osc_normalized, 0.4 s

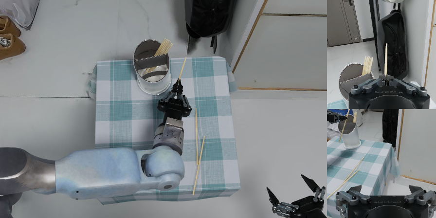R 302 -320 172, 77 24 -59, 29 -96 -1, 103. L 596 -46 214, 93 -18 -33, -24 -96 -13, 3. Camera 174 17 1129, 35 -1 -94, -4 -100 0

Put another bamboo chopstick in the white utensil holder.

[0.000, 0.000, 0.000, 0.000, 0.000, 0.000, -1.00, 0.468, 0.198, 0.331, -0.092, -0.459, 0.055, 1.00]
